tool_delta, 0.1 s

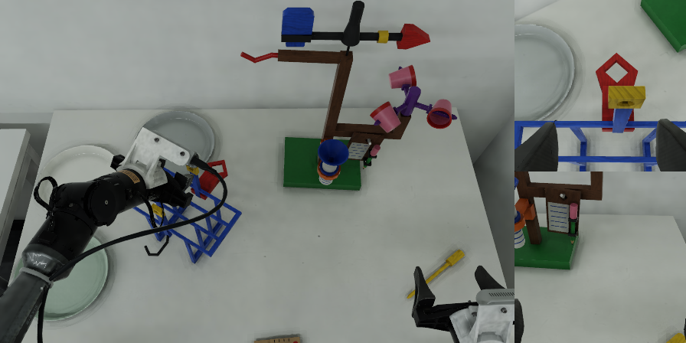R 294 692 210, -1 34 94, 100 -1 1, 87. L -145 688 392, 34 72 61, 86 3 -51, 51. Camera 912, 0 87 50, 100 0 0

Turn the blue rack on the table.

R497501503499499504501 L506510488496502500499
